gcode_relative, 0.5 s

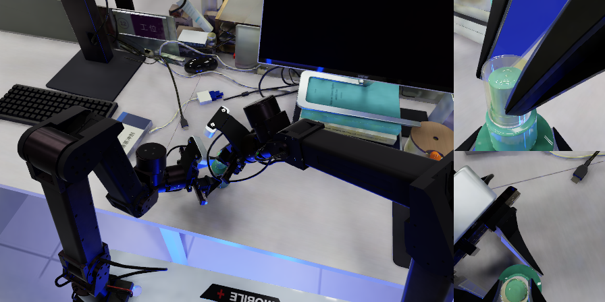R 313 100 119, 22 68 -70, 96 -29 1, 20. L 314 103 58, 53 -82 -22, -84 -55 2, 47. Camera -121 0 725, 59 12 -80, 20 -98 0

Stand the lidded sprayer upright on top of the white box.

T1 G91 G1 X0.0 Y-0.2 Z-1.6 A0.0 B0.0 C0.0 S37.2
T2 G91 G1 X0.0 Y0.0 Z0.0 A0.0 B0.0 C0.0 S0.8
